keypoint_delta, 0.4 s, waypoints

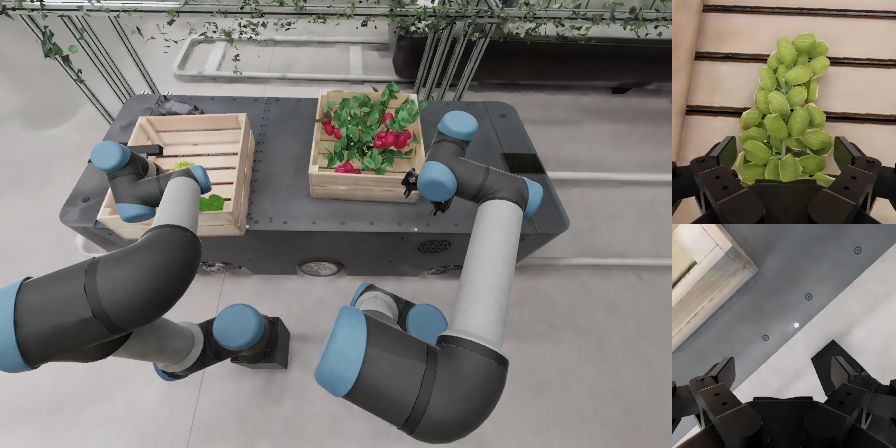R 264 690 481, -1 100 0, 72 0 -69, 85. L -542 768 605, -5 90 43, 99 0 12, 85. Camera 832, 2 86 51, 100 -2 0

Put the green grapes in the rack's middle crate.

R500500500 L502510501496502497504501500
